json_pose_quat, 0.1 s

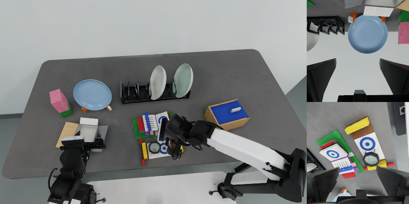R 197 -72 155, 33 23 -92, -90 36 -23, 75. L 233 279 185, 94 -3 -35, 3 100 0, 79. Camera -85 25 878, 55 -3 -83, -6 -100 -1
{"right": {"position": [0.197, -0.072, 0.155], "rotation": [0.203, -0.566, 0.799, -0.002], "gripper": 0.075}, "left": {"position": [0.233, 0.279, 0.185], "rotation": [0.572, 0.011, 0.820, -0.009], "gripper": 0.079}}

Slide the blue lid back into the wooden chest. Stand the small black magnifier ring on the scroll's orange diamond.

{"right": {"position": [0.206, -0.115, 0.183], "rotation": [0.317, -0.431, 0.845, -0.004], "gripper": 0.076}, "left": {"gripper": 0.080}}
